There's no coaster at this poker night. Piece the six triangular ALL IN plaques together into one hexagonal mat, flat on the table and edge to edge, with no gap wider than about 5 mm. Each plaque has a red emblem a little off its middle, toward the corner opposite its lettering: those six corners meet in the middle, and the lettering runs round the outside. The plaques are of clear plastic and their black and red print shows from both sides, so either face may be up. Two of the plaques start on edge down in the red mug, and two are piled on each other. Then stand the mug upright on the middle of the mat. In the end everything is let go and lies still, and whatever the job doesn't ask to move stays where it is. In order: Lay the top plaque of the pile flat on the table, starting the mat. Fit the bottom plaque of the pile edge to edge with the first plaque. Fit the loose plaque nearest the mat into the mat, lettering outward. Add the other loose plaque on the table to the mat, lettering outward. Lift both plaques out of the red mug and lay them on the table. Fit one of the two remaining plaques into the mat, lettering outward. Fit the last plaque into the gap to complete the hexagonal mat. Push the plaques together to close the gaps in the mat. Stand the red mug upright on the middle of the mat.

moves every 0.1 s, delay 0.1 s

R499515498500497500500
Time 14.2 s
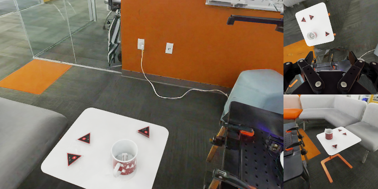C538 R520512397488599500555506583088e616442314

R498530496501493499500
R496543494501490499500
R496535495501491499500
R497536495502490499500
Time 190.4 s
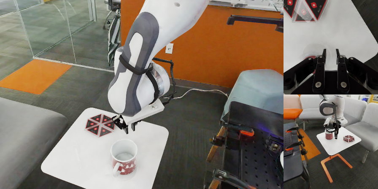C538 R494645370502600500586498551026e542485330

R504494496
R502496499
R500498500
hold
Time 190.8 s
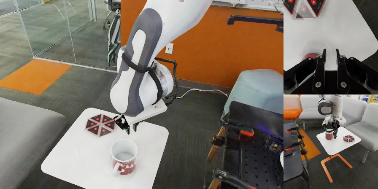C538 R495643369501600500586499550026e543484330

R499502501
R499502500
R499502500
R499502500
R499502501
R499502501
R499502501
R499502501
R499502501
R499502501
R499502501
R499502501
R499502501
R498501501
R498501501
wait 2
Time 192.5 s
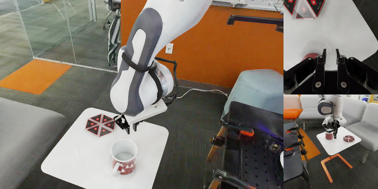C538 R495643369500600500586500550026e543483330

hold
hold
hold
R502484493499499501540
R503468486498498502540
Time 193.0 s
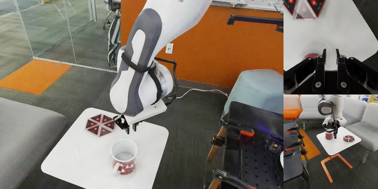C538 R495644369500600500586500550029e543483330

R506463472497496504540
R511461459496494505540
R515465453495493506539
R517472457496494506529
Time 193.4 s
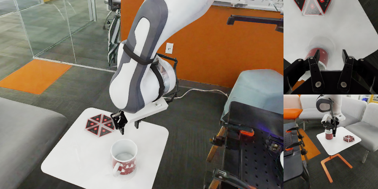C538 R494637363497600498585504553063e546478329

R518477465497495505520
R517481474497496504510
R515484479498496503500
R513485483498497503500
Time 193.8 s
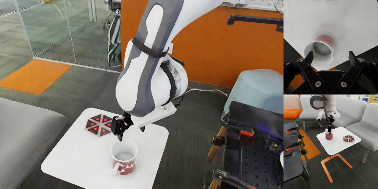C538 R496633352492600494581510557088e551472330

R511487487499497503500
R510491491
R509495495
R508499497
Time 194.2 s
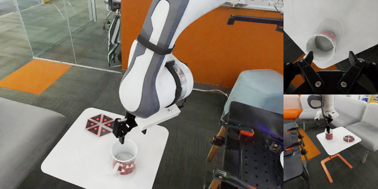C538 R497632349491599492580512559088e552471331

R507502498
R506503498
R506502498
R505501498
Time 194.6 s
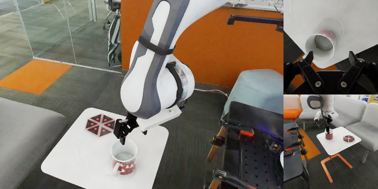C538 R498633349490599492580512559088e552471332

R504499498
R504498498
R504498499
R504498499
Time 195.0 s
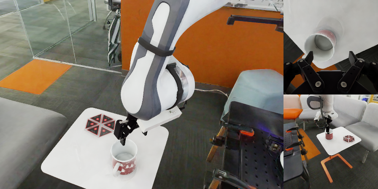C538 R498633349490599492580512559088e552472332

R504498499
R503498499
R502498499
R501497499
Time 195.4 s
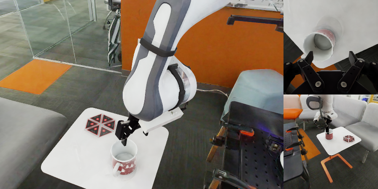C538 R499634349490599493580512559088e552472333

R500497500
R500497500
R500498500
hold
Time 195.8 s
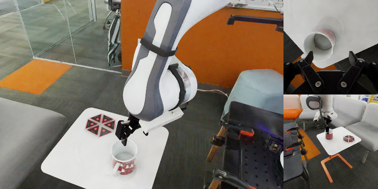C538 R499633349490599493580513559088e552471333

hold
hold
hold
R499505500500500499460
R499510500500500499460
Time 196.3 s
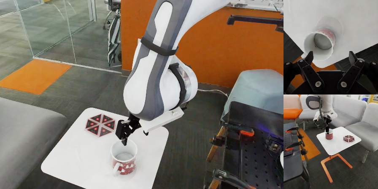C538 R499633349490599493580513559086e553471333

R499514500500500500460
R498519500500500500470
R497518501500500500480
R496519502500501500490
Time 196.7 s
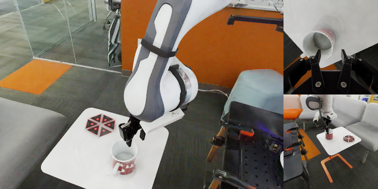C538 R500635348490599492580512559043e552472333

R494519503
R492519503
R491519503
R491520503
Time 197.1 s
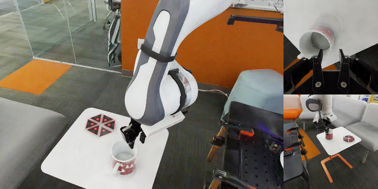C538 R501637348491599492580512559043e551474335

R491520503
R491518503
R491515503
R491512504
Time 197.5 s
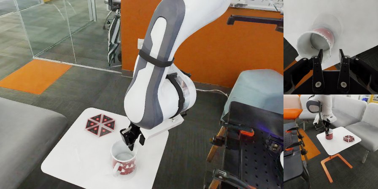C538 R500640348491599492580512559043e550476336

R492510503
R492510503
R494509503
R496507502
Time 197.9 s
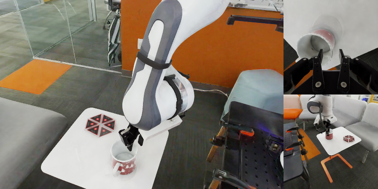C538 R499641348490599492580512559043e549478336

R498504501
hold
hold
R500498500
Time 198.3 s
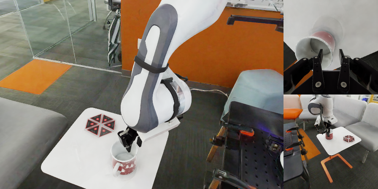C538 R498643349490599492580513559043e548480337

R501498500
R501498500
R501498500
R501498500
R501498500
R501498500
R501498500
R501498499
R501498499
R501498499
R501498499
R501499499
R502499499
R502499499
R502499499
R502499499
hold
R501500499500499500460
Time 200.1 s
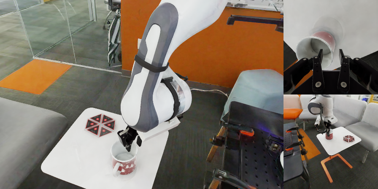C538 R498643349490599493580513559043e548479337

R500500499500499500460
R500500500500500500460
R500500500500500500470
R500501500500500500481
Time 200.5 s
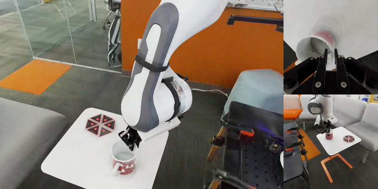C538 R498642349490599493580513559014e548479337

R500501500500500500491
R501502500500500499492
R501502500500500499492
R501502500500500499492
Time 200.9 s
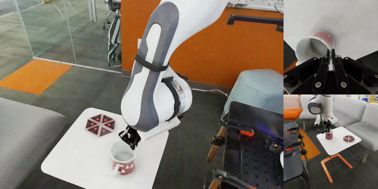C538 R498642349490599493580513559007e548479336

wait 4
R501488500
R500475500
R494463509
R487452517
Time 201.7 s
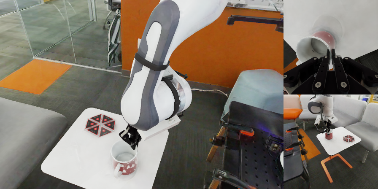C538 R499641349492599492579511560007e549477335

R479457529500502502493
R474467536500502503493
R471479539500502503493
R468488543500502503493
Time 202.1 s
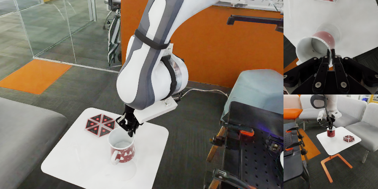C538 R495631357492599492579511560007e552472333

R465493544500502503493
R463497545499502503493
R461499546499502503493
R460501547499501503493
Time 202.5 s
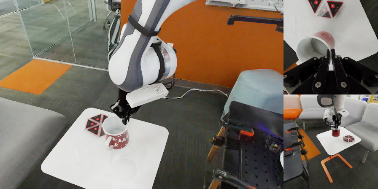C538 R489629367491599492579512560007e552473335

R460501547500501503493
R460501548500501503493
R460500548500501503493
R460500546500501503493
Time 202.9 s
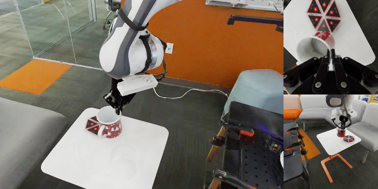C538 R482628379491599491580512559007e550478339

R467500535500501503493
R470506530500501503493
R473509526499500503493
R475511524499500503493
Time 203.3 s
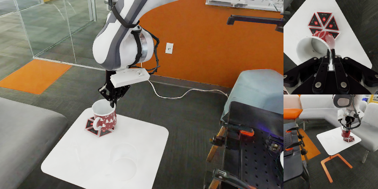C538 R476629388491599491580513559007e548483343

R476511523500501503493
R478508520500501504493
R481507515500500503493
R484507511500500503493
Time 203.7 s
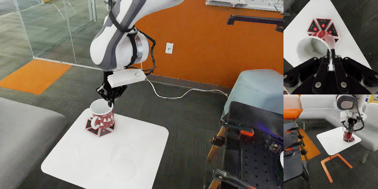C538 R473632392491599491580513559007e546488345

R485507509500500503493
R486507508500500503493
R486508508500500503493
R486507508500500504493
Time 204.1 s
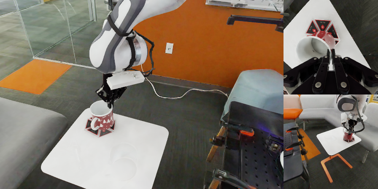C538 R472635393491599491580513559007e545491346

R486504508500500504493
R486501508500500504493
R486498508500500504493
R486497508500500504493
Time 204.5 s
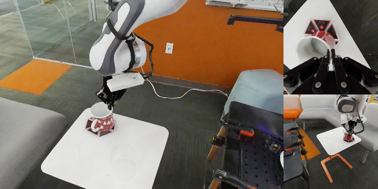C538 R472637393491599491580512559007e545493346

R486497507500500504493
R487497507500500504493
R489498506500500504493
R492499503499500503493
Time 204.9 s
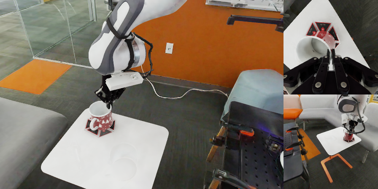C538 R470636394490599491580513559007e545493347

R495501501
R497501500
R498501499
hold
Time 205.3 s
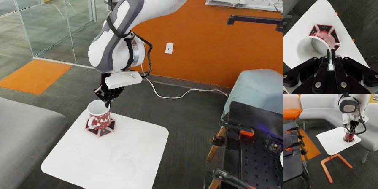C538 R469636395488599490579515559007e545494348

hold
hold
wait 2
R501501499
R501503499
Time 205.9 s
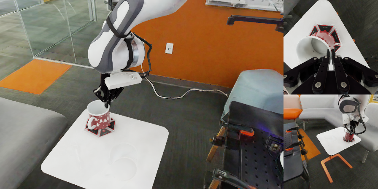C538 R468636395488599490579516559007e545494348

R501504499
R501506499
R500506499
R500506500
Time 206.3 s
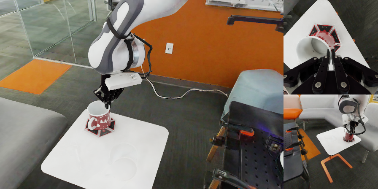C538 R469638395488599490579515559007e545495348

R499506500
R499506500
R498506500
R498506500
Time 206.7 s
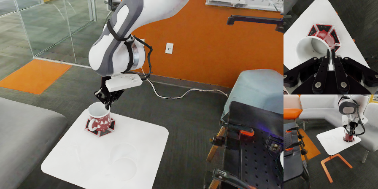C538 R469639395488599490579515559007e545496348

R498505500
R498503500
R499503500
R499503500
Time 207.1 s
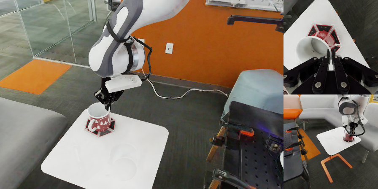C538 R469640395488599490579516559007e545496349

R500503500
R500503500
R500503500
R500503500
R501503500
R501503500
R501503499
R501502499
R501502499500500500540
R501502499500500500540
R501502499500500500540
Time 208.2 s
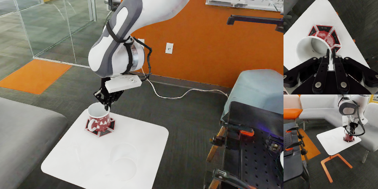C538 R469641395488599490579516559019e544497349

R500499500500500500540
R500496501500500500531
R499495502500500500521
R500496501500500500512
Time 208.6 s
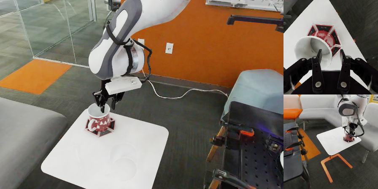C538 R468641395488599491579516559052e544498349

R502497500
R502497499
R502497499
R502497499
R502497499
R502498498
R503498498
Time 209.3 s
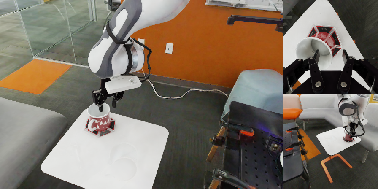C538 R468641396487599491579516559059e544497349

R503499498
R503490498
R504480498
R504470501
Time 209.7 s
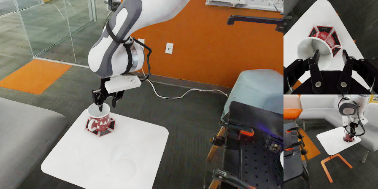C538 R468640395487599491579516559059e545496349

R506463504501500498500
R510460512503500496500
R514459519504500494500
R517461526506500492500
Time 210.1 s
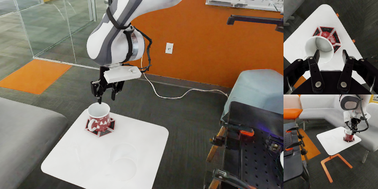C538 R468630398487599490579516559059e547490348

R518462531507501490500
R518464533508502489500
R516465535508502489500
R509476526506502492500
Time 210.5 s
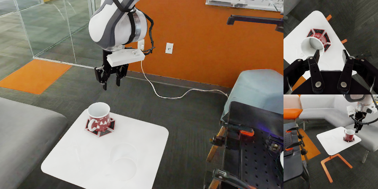C538 R474616408496600496579506561059e549484345

R503487516505502495500
R499497508504502497500
R498502504503502497500
R497503503503502497500
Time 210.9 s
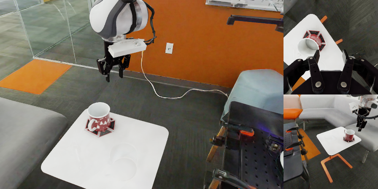C538 R475612411498600497579503561059e550482345

R498503504503502497500
R497503504503502498500
R497503504
R497503504
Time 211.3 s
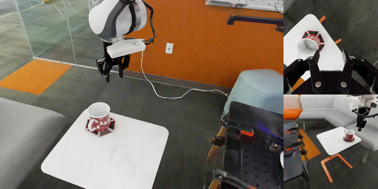C538 R475612411500600500580500560059e549482344

R498503504
R499502503
hold
hold
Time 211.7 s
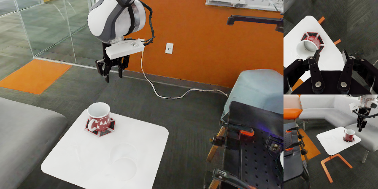C538 R475613412501600500581499559059e548484344

hold
hold
hold
hold
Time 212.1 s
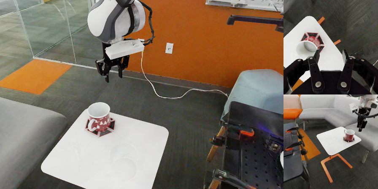C538 R475613412500600501581499559059e548484344

hold
hold
hold
hold
